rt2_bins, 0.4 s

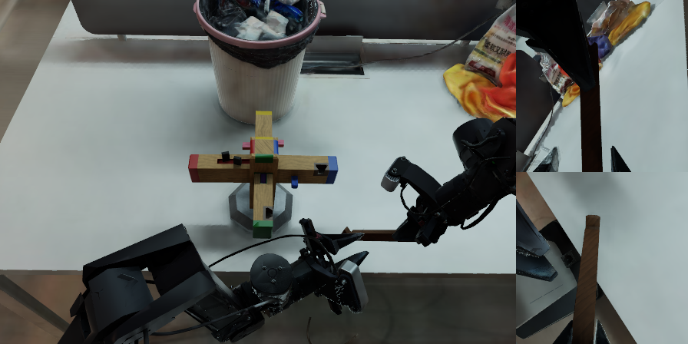R 317 -222 120, -7 46 -88, 76 -55 -35, 13. L 302 -154 96, 54 -84 1, -59 -39 -71, 31. Camera -2 12 716, 58 2 -81, 6 -100 2

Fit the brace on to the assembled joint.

0 128 128 128 128 128 128 255 136 114 129 128 126 128 169
